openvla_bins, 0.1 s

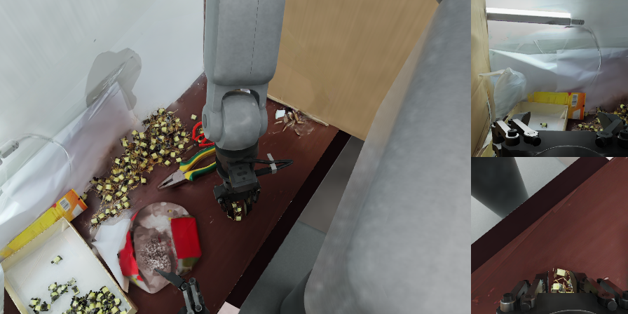R 9 127 856, 5 61 79, -96 25 -13, 30. L -149 211 593, -77 -36 53, 59 -71 38, 89. Camera 842, 0 -45 -89

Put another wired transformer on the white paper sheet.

128 128 129 129 127 127 74 128 128 128 128 128 128 255
